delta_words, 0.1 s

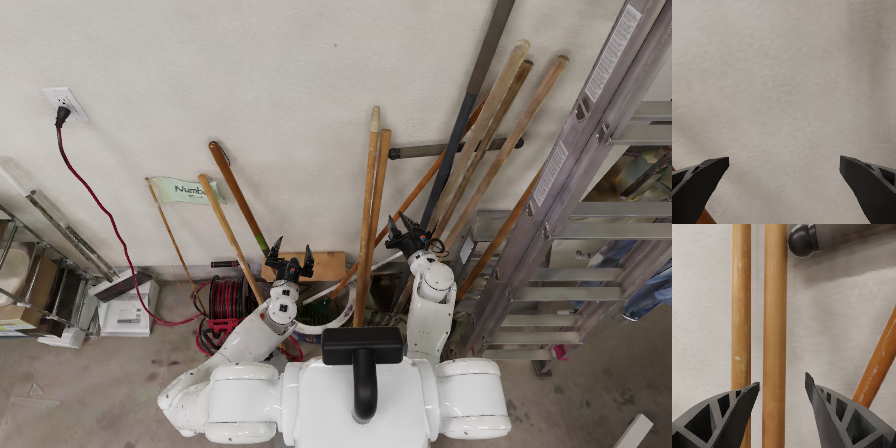R 187 1065 680, -34 11 93, 93 16 32, 35. L -131 1131 628, 12 15 98, 93 32 -16, 80. Camera 1937, 0 85 53, 100 0 0

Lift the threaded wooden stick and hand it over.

R left 12 down 13 near 7 tipnear 1 close 1
